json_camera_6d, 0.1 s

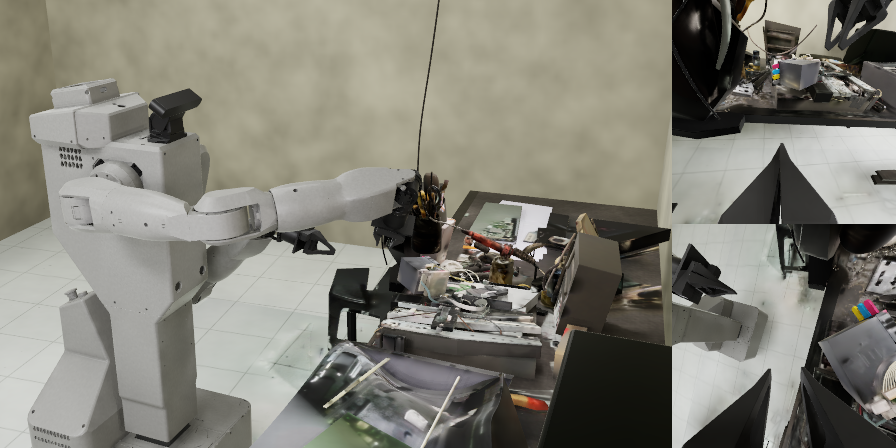R 122 47 1968, -19 63 75, 96 27 2, 31. L -13 73 2147, 88 38 -30, -39 20 -90, 0. Base. Camera 920, 0 -94 -34
{"right": {"position": [0.122, 0.047, 1.968], "rotation": [0.195, -0.728, 0.657, 0.961, 0.275, 0.019], "gripper": 0.031}, "left": {"position": [-0.013, 0.073, 2.147], "rotation": [0.275, -0.904, -0.328, -0.395, 0.205, -0.896], "gripper": 0.000}, "base": [0.000, 0.000, 0.000]}

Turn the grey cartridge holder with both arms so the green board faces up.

{"right": {"position": [0.122, 0.047, 1.968], "rotation": [0.195, -0.729, 0.656, 0.961, 0.275, 0.019], "gripper": 0.032}, "left": {"position": [-0.013, 0.073, 2.147], "rotation": [0.275, -0.904, -0.328, -0.395, 0.205, -0.896], "gripper": 0.000}, "base": [0.010, -0.001, 0.000]}
